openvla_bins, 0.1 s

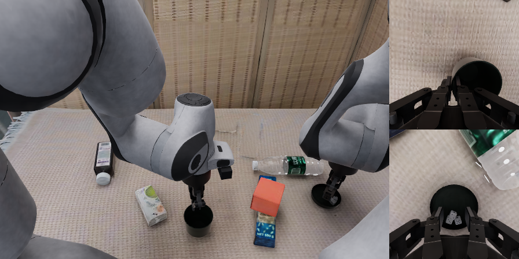R 395 177 836, 0 75 66, 60 -53 60, 35. L 3 199 768, 1 79 61, 18 60 -78, 7. Camera 725, 0 -75 -66

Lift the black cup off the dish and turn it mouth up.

129 130 129 128 128 128 104 128 122 122 128 128 128 84
